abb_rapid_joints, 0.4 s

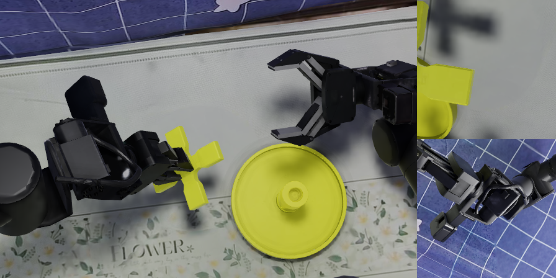R joints -11 -22 20 -69 -31 -51 81, 367 -90 207, 0 98 17, 87 -9 49, 93. L joints -68 59 -97 -121 161 10 44, 311 56 137, -3 -54 -84, 32 -80 51, 19. Camera 154 40 1087, 20 -4 -98, -19 -98 0
T_ROB_R: MoveAbsJ [-11.0,-21.8,19.8,-68.9,-31.0,-51.1,81.0], vmax, fine, tool0;
T_ROB_R: g_MoveTo 92.8;
T_ROB_L: MoveAbsJ [-68.4,58.6,-96.5,-121.0,160.9,10.3,44.5], vmax, fine, tool0;
T_ROB_L: g_MoveTo 19.0;

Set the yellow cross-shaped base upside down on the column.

T_ROB_R: g_MoveTo 93.4;
T_ROB_L: MoveAbsJ [-61.5,57.9,-88.2,-107.9,165.5,28.6,22.6], vmax, fine, tool0;
T_ROB_L: g_MoveTo 0.0;
